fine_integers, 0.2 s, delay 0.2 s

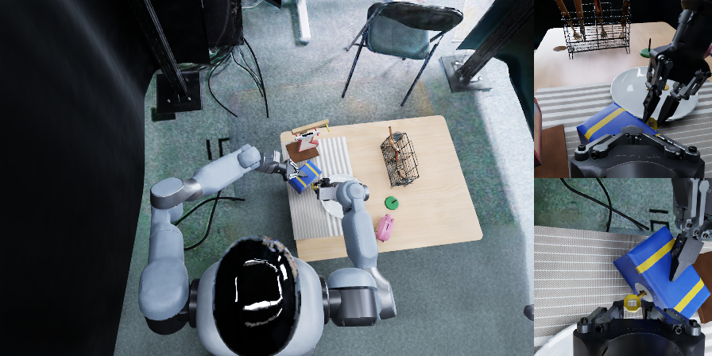R 428 -243 46, 35 25 -90, 93 3 37, 23. L 469 -203 80, -7 -82 -57, -100 9 0, 0. Camera 33 -9 1393, 31 -2 -95, -2 -100 1
42787,-24258,4578,20224,21817,6601,2327,46929,-20291,7983,15531,-16985,8217,0

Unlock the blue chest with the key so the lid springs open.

43060,-24516,4562,22949,23082,7833,0,46804,-20118,7697,15590,-17007,8124,0
